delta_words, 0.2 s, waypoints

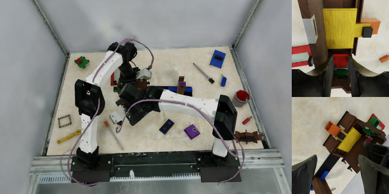R -91 780 413, -47 84 27, -54 -51 67, 75. L -125 828 562, 25 97 -6, -4 -6 -100, 24. Camera 963, -3 86 51, 100 4 0

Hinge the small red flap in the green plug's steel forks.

R right 0 L right 1 up 7 tipnear 1 cw 1 close 24
